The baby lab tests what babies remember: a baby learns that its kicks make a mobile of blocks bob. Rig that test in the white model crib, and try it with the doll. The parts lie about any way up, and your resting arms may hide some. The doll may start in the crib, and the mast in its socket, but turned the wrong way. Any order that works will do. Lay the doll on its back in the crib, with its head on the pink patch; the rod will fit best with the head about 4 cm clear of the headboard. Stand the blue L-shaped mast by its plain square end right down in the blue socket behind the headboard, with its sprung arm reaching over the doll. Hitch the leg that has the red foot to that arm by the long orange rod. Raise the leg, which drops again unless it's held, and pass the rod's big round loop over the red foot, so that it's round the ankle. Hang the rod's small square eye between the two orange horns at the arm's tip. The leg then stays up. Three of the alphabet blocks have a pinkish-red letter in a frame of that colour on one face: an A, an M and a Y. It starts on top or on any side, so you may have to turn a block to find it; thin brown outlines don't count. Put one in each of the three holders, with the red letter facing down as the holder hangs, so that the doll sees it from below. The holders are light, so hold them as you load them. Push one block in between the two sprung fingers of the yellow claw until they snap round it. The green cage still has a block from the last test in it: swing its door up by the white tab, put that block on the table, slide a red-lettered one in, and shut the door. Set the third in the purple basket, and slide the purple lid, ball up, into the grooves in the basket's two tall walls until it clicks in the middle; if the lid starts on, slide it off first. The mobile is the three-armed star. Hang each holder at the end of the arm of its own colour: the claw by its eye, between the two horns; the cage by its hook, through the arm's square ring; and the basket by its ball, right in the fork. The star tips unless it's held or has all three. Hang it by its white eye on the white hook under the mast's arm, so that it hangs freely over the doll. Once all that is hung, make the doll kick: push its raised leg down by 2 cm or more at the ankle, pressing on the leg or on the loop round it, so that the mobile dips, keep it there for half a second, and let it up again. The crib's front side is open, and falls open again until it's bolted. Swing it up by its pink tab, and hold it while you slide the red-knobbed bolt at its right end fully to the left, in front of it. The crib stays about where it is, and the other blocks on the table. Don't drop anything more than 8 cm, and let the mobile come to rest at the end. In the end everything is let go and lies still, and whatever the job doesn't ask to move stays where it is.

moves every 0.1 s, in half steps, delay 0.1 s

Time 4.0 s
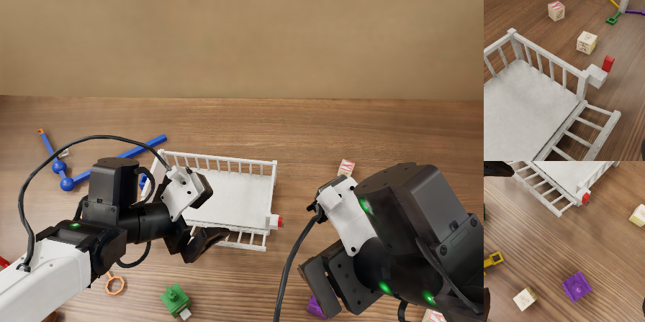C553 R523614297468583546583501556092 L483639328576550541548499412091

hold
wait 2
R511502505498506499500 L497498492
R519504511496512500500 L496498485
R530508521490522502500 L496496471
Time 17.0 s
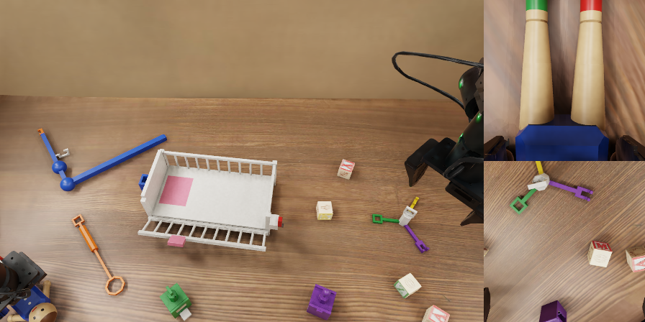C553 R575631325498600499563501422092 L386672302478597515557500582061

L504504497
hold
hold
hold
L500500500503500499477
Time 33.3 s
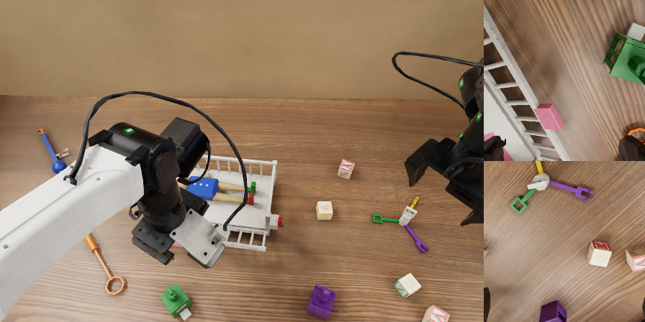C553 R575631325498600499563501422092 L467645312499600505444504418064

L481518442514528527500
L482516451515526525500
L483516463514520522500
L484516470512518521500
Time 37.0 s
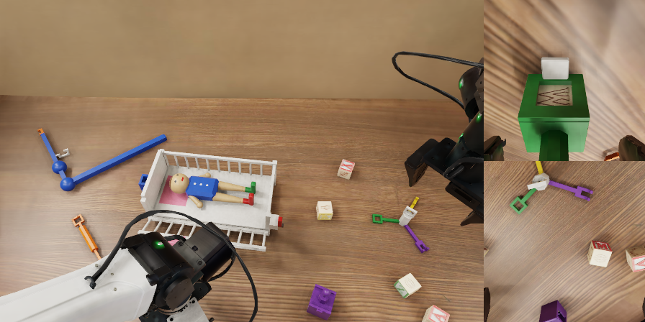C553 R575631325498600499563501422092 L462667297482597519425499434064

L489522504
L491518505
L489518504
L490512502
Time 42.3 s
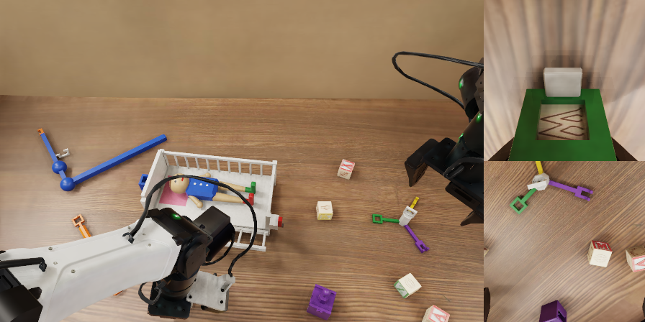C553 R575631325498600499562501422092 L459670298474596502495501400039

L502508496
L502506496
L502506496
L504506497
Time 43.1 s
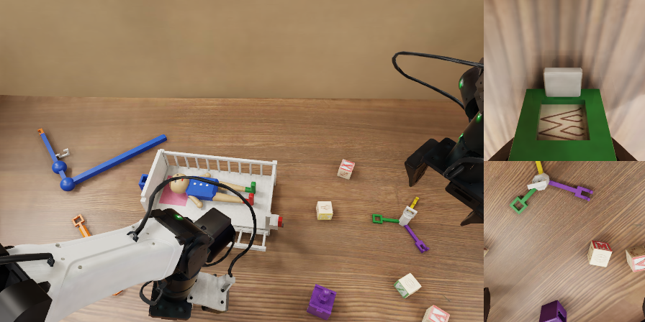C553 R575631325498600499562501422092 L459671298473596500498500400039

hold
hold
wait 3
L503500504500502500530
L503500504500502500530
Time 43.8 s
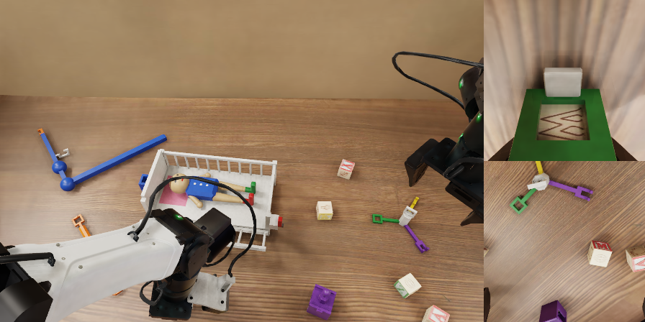C553 R575631325498600499562501422092 L459671297473596500498499400049

L503498504501502498519
L503498504
L513482511504502497500
L522468515505504494500
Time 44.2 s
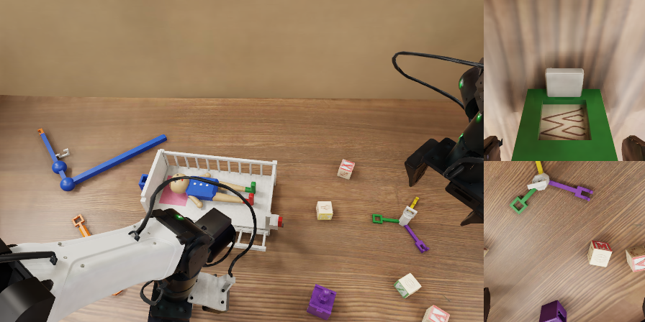C553 R575631325498600499562501422092 L459672298473596500498499400068

L525454517505502494500
L524444510504502495500
L524440505505502494500
L523438507507500495500
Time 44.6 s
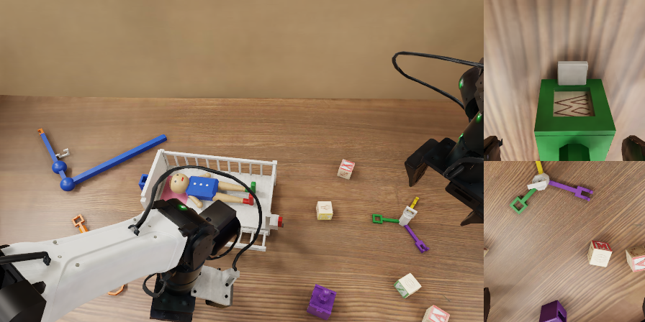C553 R575631325498600499562501422092 L462664299473596500496499400068

L518438500504498495500
L512438493501498498500
L510454494
L511472501506498496500
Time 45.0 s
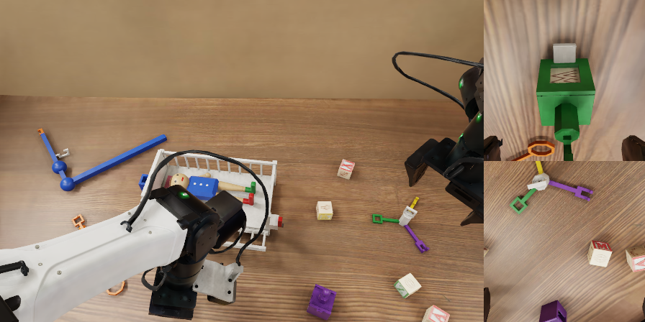C553 R575631325498600499562501422092 L463658298472596499496497400068

L508482502506498496500
L506484501
L504484502
L504484502
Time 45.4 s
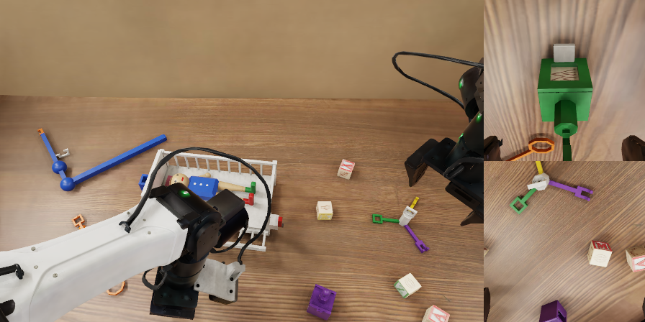C553 R575631325498600499562501422092 L463657298473596499496498400068

L505486503
L504492502
hold
hold
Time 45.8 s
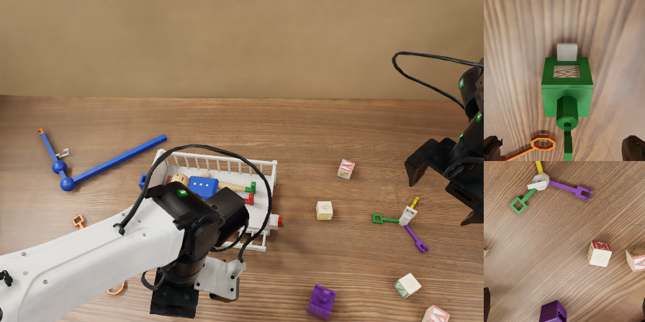C553 R575631325498600499562501422092 L464655298474597501497500400068

hold
L489498499501498494500
L479498497502496487500
L470500494500496478500
L461510488495500473500
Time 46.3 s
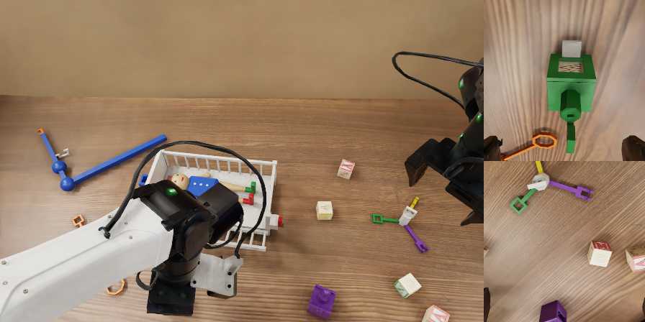C553 R575631325498600499562501422092 L462653299480598504501504400068

L467518486491506469500
L476520486490510466500
L478522485490512466500
L482520482490512466500
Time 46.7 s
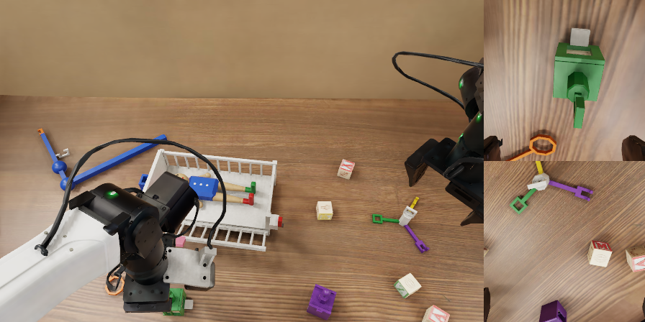C553 R575631325498600499562501422092 L457653300497600504504505400068

L484520483490514466500
L486520484490514466500
L487520485491514464500
L490518484492514465500
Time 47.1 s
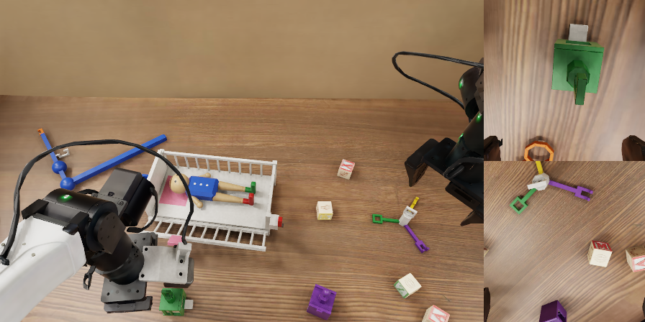C553 R575631325498600499562501422092 L452653299513599502505501400068

L494516486495514464500
L494514486495514464500
L494514486494514466500
L496516485495514469500
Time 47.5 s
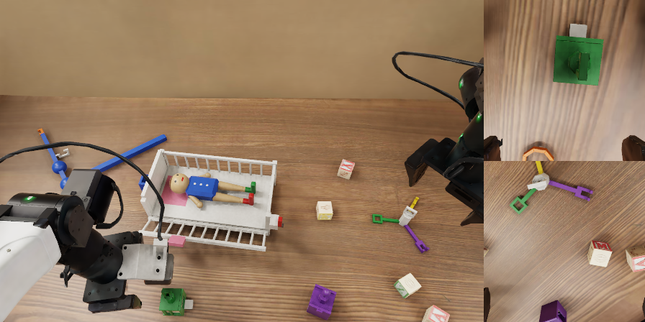C553 R575631325498600499562501422092 L449652300530595503504502400068

L500520482492512470500
L499518479493512468500
L500514478494512466500
L501512480497514465500
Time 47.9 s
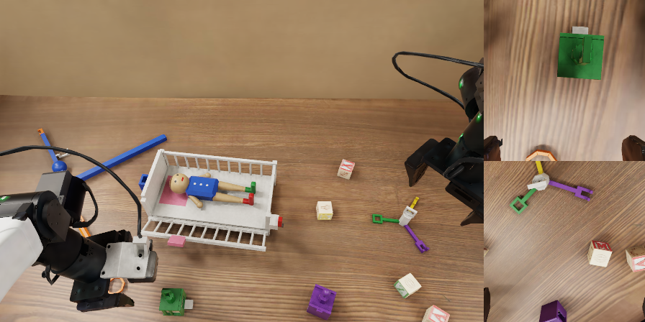C553 R575631325498600499562501422092 L446652300540592502503501400068

L508512484498514472500
L511512486498512481500
L513512486497508488500
L509514486496504489500
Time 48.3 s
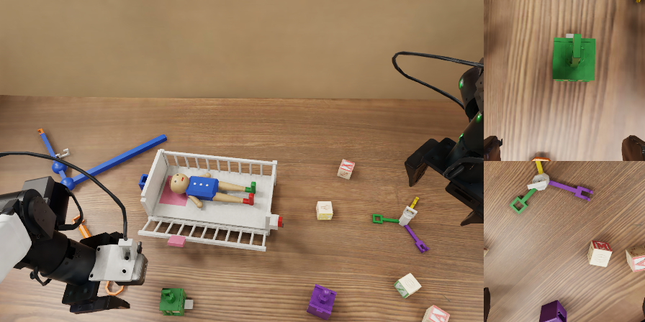C553 R575631325498600499562501422092 L446652300547588502499503400068

L509514486494502490500
L507514486493502492500
L507514486495502493500
L504510491495502496500
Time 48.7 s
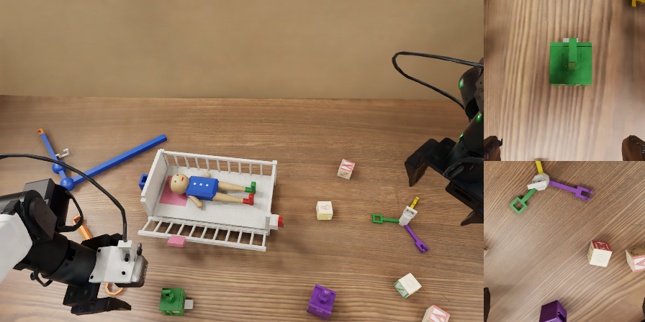C553 R575631325498600499562501422092 L447653298550587500498501400068

L503504495
hold
hold
hold
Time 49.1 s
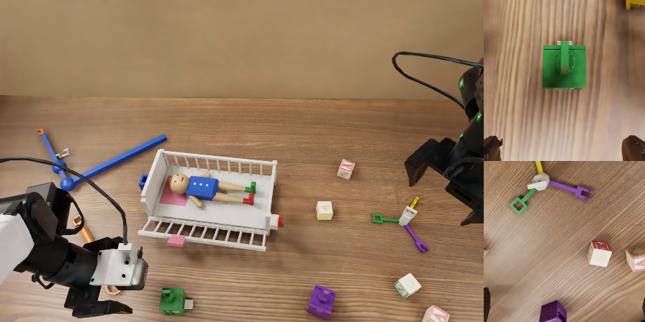C553 R575631325498600499562501422092 L447654298551586498497500400068

L510518489496500500500
L519538478492502498500
L526548484
L529546496497500501500
L529542501
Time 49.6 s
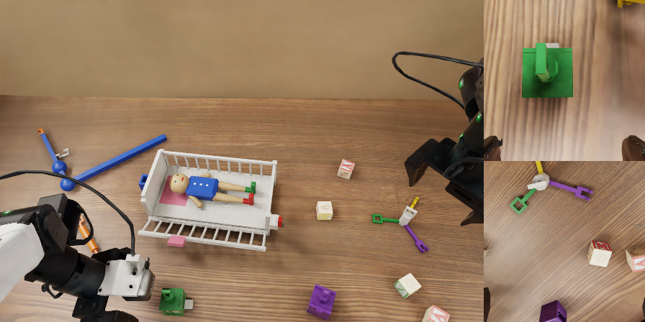C553 R575631325498600499562501422092 L450661295551586496495498400068

L527540500
L519526498496496500500
L518522500496494500500
L517522506
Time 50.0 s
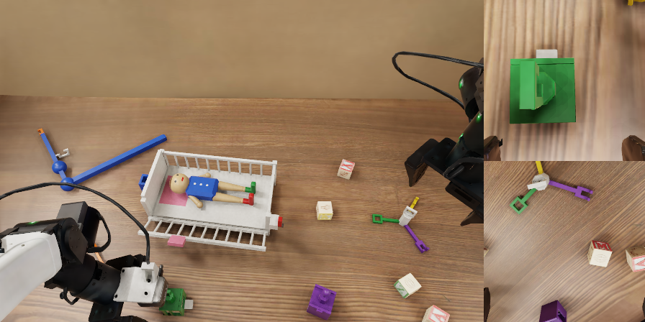C553 R575631325498600499562501422092 L454667295551586496495499400068

L516520503
L514518503
L513516504
L515516505500498500500
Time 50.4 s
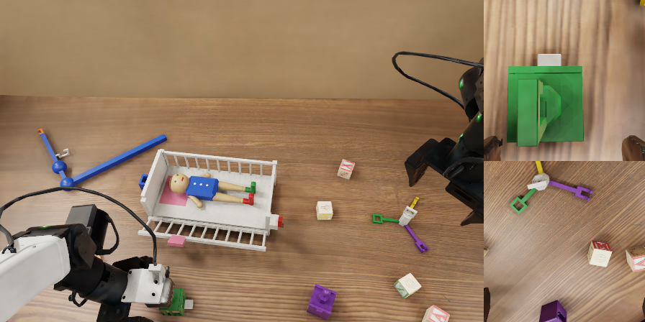C553 R575631325498600499562501422092 L455670296551586496496498400068

L512510503
L511508505
L511510510502496501500
L513512511
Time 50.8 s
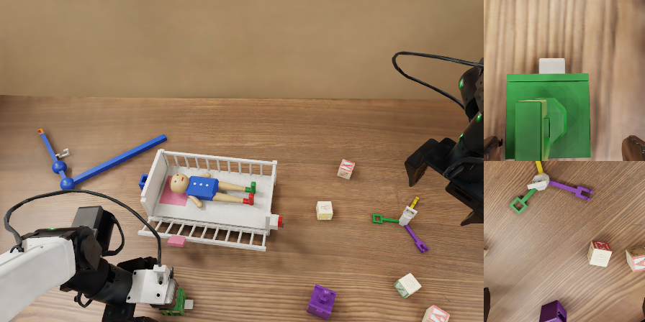C553 R575631325498600499562501422092 L456671296551586497495499400068

L511508505
L507504503
L505502503
L505502504
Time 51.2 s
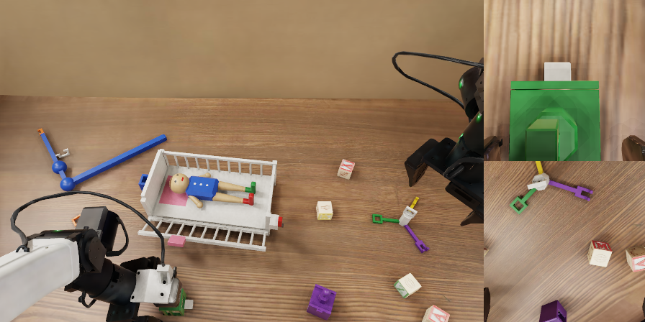C553 R575631325498600499562501422092 L457672297551586497496499400068

L505502504
L505502504
L504500502
hold
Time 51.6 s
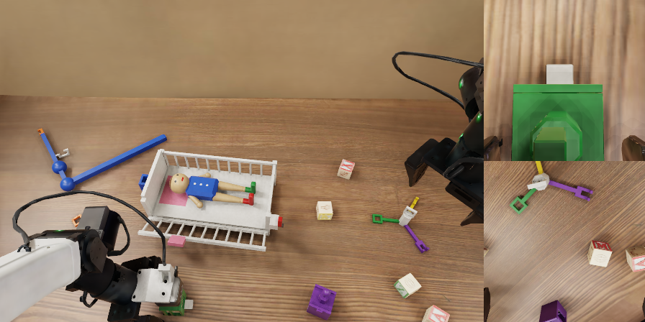C553 R575631325498600499562501422092 L458672297550586498497499400068

hold
hold
hold
L499500502503500499460
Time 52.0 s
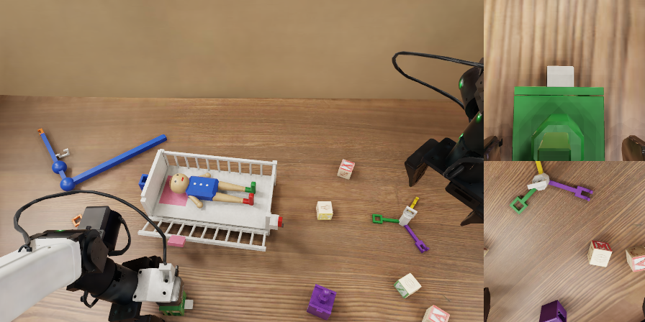C553 R575631325498600499562501422092 L458672297550586498497499400068

L499500502504500500460
L500500500503500499479
L498500499502500501489
L498500499502500501489
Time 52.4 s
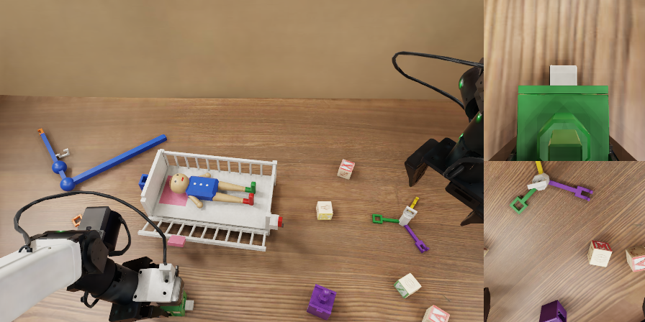C553 R575631325498600499562501422092 L458673297551586498497499400039

L498500499502500501489
hold
hold
hold
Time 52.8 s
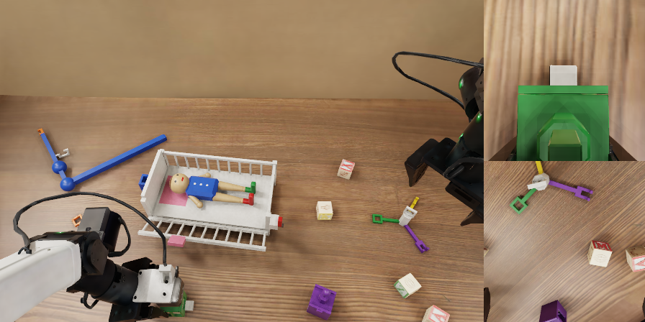C553 R575631325498600499562501422092 L458672297551586499497500400039

hold
R485490508503500504460 L497484510504500500490
R470480516505498507460 L498468519508500502490
R447466523510496516463 L503450526513500500490
R426460529512496521481 L505438536517500497490
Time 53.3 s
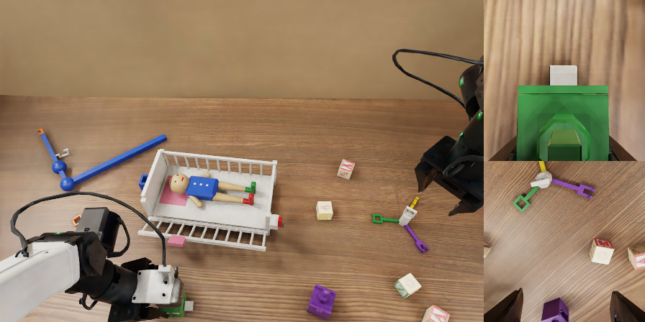C553 R573628326495600501563504422043 L458670296551586499497501400039

R428466525509496522491 L505440540517500497490
R422468522507498526500 L511440541517498493490
R416468522507498528500 L517438542518498491490
R409468523505498531500 L522432542518496486490
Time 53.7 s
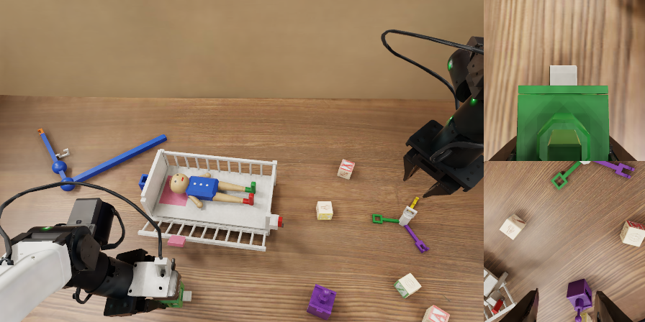C553 R560621330483598508563517425034 L458663301552585507498510400039

R405468523504498533500 L526428546519496483490
R405468521504498533500 L529426545519494483490
R404468520503498535500 L531424546520496481490
R403466517501498534500 L533422547520494481490
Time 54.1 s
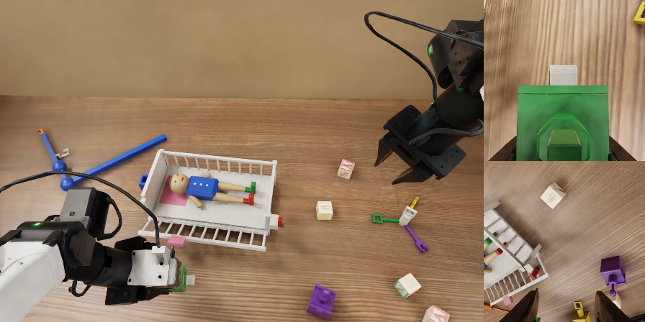C553 R548616332470595511561528426034 L461656305555582514501517401039

R403466517501498534500 L531422551521494479490
R403466517501498534500 L531420551521494479490
R404466515501498534500 L531418551521496479490
R403464517501498534500 L534416550524496478490
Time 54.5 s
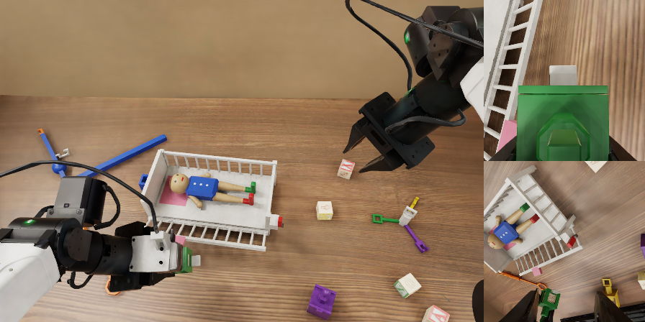C553 R535610334456589513557539428034 L464648311560576524505526403039

R406466519501498534500 L533418547523496480490
R406464519501498534500 L533414547522496477490
R407464517499498533500 L534408550522494477490
R423472512499498529500 L530418543519496480490
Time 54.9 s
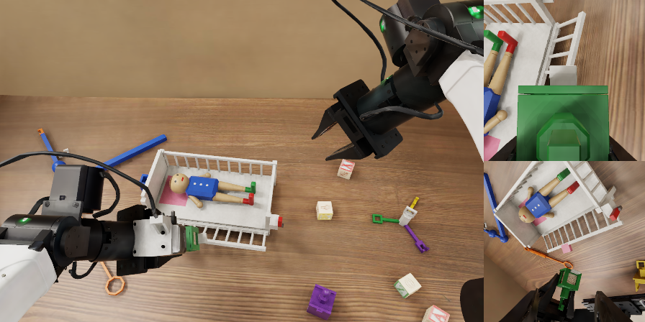C553 R521604336443581515551549430034 L468640317565568534510536407039

R428474512498500528500 L533414543521496479490
R428472512499498526500 L534406550525496476490
R444480506497498521500 L528420538519496480490
R446482507498498519500 L528416538519496480490
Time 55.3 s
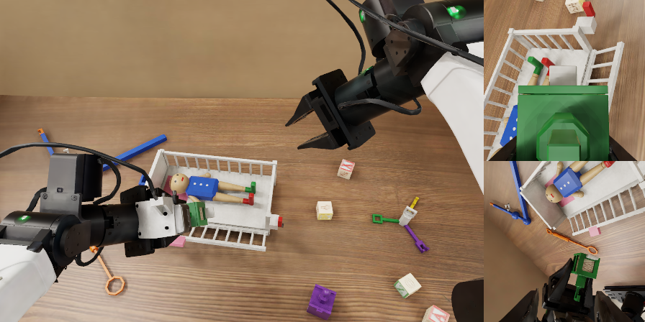C553 R512600338434573516545556431034 L471632324569558543516546412039

R446482511499498520500 L530410543521496479490
R454486507497498514500 L525420536518496482490
R456490503496496513500 L526416537518496482490
R458488509497496514500 L530412543520496481490
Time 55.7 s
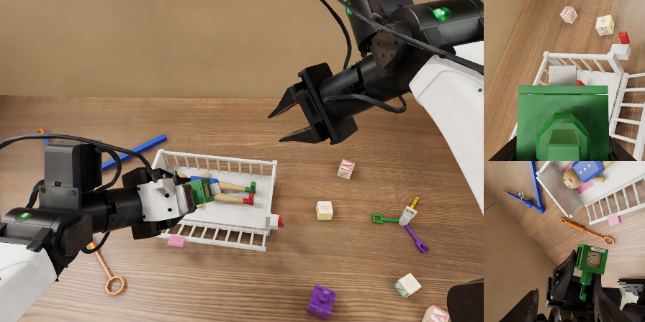C553 R507597339429569517541559431034 L474624329571549550522552418039

R463490508500496513500 L526420537517496484490
R465490508499496511500 L522428537514496485490
R469492505497496510500 L519438538511494486490
R469494505499496511500 L518438540513494486490
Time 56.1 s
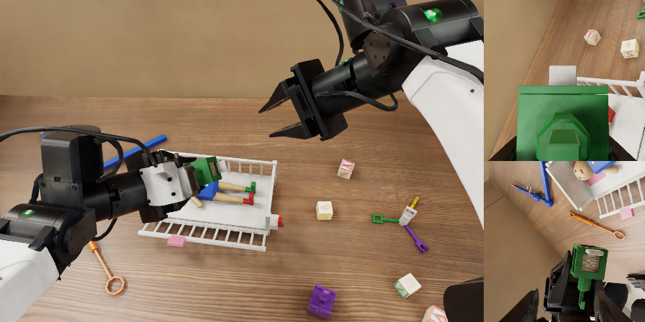C553 R503595340426565517538562431034 L478615334574538555527559424039

R472496507500496509500 L514448531510494489490
R476498504497496505500 L510450529509494491490
R478502500497496505500 L509452527510494494490
R477500502497496505500 L509450527510494494490
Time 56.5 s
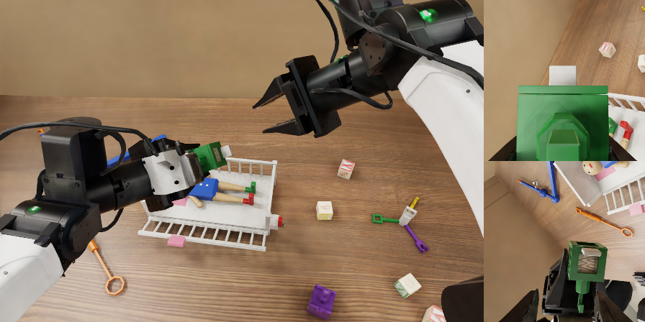C553 R501594340425563518537563432034 L480611337575533558530561426039

R479500503499496506500 L507452526510494494490
R479500503497496505500 L507454528510494494490
R479500503499496506500 L507454526510494494490
R479502503497496505500 L507454526510496494490
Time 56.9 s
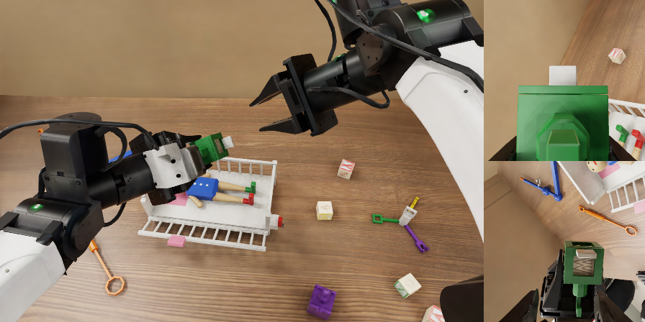C553 R500593341424562519535564432034 L481608339575529560533562429039

R479502501497496505500 L507456523509496495490
R482504500 L504462520506496496490
R484506501 L503466517506496496490
R484506501 L503468517506496496490
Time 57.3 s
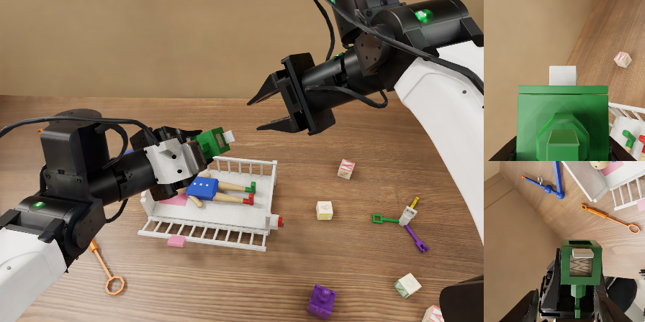C553 R499593341423561519535564432034 L481607339575527560534563430039

R486506502 L503468517506496496490
R488508501 L504470515505498498490
R492506503 L503476512
R496502503 L501484507
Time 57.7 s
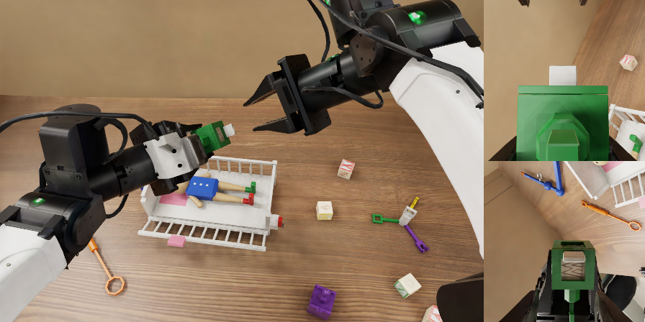C553 R498594341422560517535564432034 L481604341575525562535564432039

L500496504
hold
hold
hold
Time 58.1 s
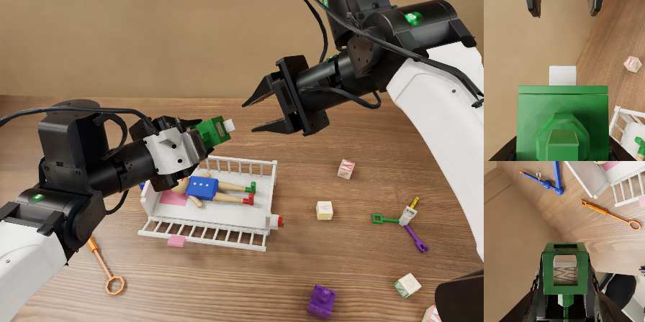C553 R497594341422560516535564432034 L481603342574525562535564432039

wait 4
R492510498
R486522497499500497500
R478532494495500496500
R478530494495500496500
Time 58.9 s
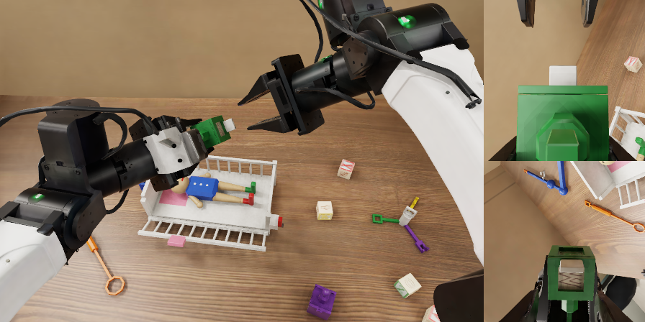C553 R494595342421559516536566434034 L482603342574525562535564432039

R487526498495502496500
R494526499495504496500
R495528502495504496500
R493530501495504493500
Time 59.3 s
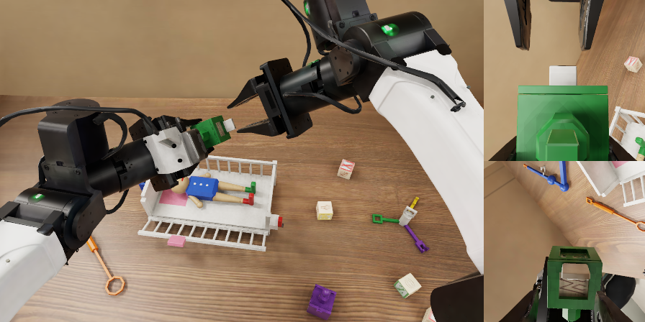C553 R491596342420558516535567435034 L482603342574525562535564432039

R491526500496504494500
R491526505496506494500
R493530505495506496500
R498530504494506495500
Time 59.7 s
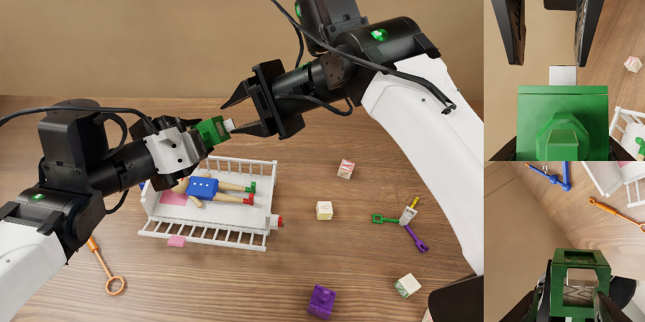C553 R489596343420557517535568436034 L481603342574525562535564432039

R504530500493506492500
R507526499495504493500 L502496496
R507524499495504493500 L501496498
R507524499495504493500 L502496496
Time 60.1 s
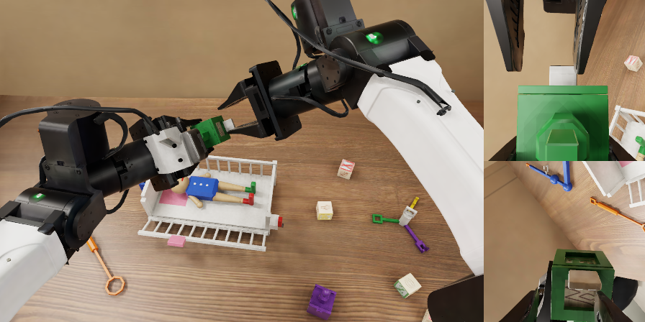C553 R488597343420558517535568435034 L481604342574525562535564432039

R507524499495504493500 L501496498
R506522501495504493500 L501496498
R506514501495504496500 L501496498
R503506499
R501504498
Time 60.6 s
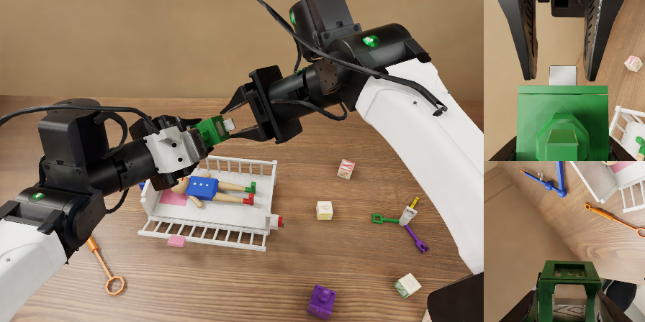C553 R489600343422560517536565433034 L481603342574525562535564432039

hold
R501496498
R501496498
R501496498
R501496498
R501496498
R501496498
R501496498
R501496498
R501496498
R501496498
R501496498
R501496498
R500496500
R499496497
R499496497
R500496500502500501495
R500496500502500501495
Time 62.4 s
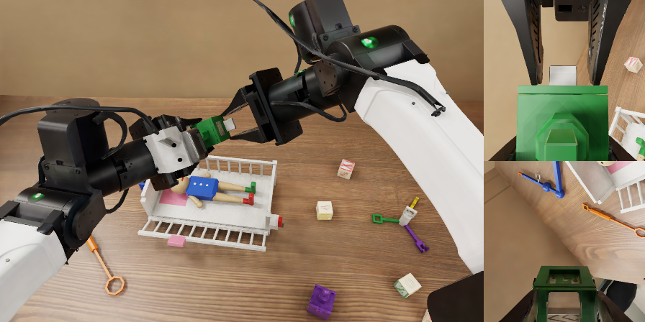C553 R489600343422560517535565433031 L482603342574525562535564432039

R500496500502500501495
R500496500502500501495
R500496500502500501495
R500496500502500501495
